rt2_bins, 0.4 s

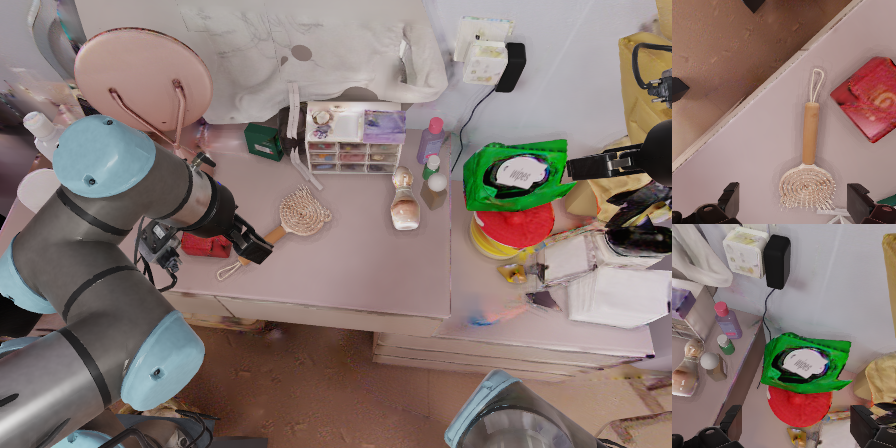R 429 -324 260, 48 13 -87, 26 -97 0, 87. L 351 173 161, 21 -22 -95, 71 70 -1, 88. Camera 74 4 771, 43 5 -90, 6 -100 -3

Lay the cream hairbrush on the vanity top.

0 128 128 128 128 128 128 1 128 128 128 128 128 128 1
